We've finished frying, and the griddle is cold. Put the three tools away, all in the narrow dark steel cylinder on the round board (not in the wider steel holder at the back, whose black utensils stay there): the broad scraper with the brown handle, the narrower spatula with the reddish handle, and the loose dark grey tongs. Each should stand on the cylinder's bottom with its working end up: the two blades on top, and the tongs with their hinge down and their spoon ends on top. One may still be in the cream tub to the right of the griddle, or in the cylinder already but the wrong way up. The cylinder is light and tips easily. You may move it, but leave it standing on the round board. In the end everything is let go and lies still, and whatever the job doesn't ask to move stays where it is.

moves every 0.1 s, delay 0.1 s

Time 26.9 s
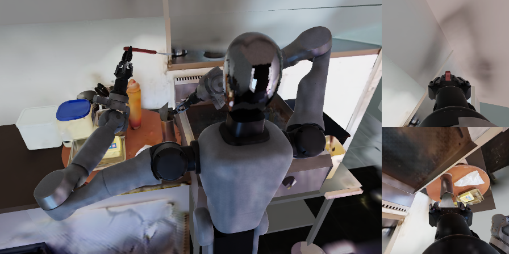C537 R481682518436569534451498413071e613594489 L441604516521424562564463432021e402667381

R498481501491505509500
R499476502488507511500
R499473503487507512500
R498472503487507512500
R499473503486507512500
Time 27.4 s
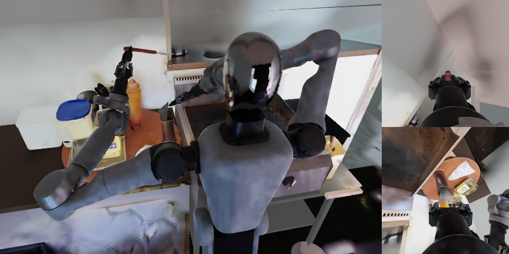C537 R481670519428563528444471422071e621597488 L441604516521424562564463432021e402667381

R499472503487507512500
R500472504487507512500
R499472503487506512500
R500472504486506512500
R500472504486506512500
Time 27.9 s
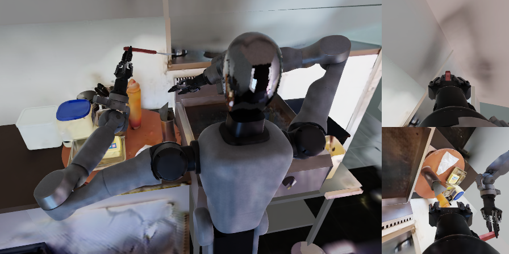C537 R480658520419554523445444438071e629602488 L441604516521424562564463432021e402667381

R500472505487507512500
R501472504486507512500
R501472503486506512500
R501472504486506512500
R501472504486506511500
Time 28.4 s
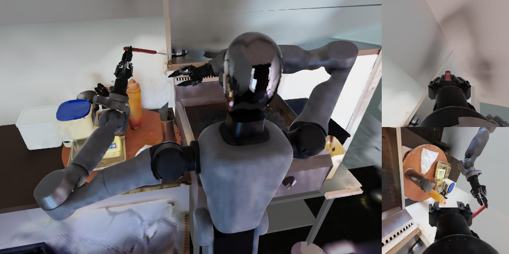C537 R481644521411541521454420462071e635607487 L441604516521424562564463432021e402667381

R501471504486506511500e508504497
R501471505486506511500
R502472506486505511500
R501472507486505511500
R500475508485506510500
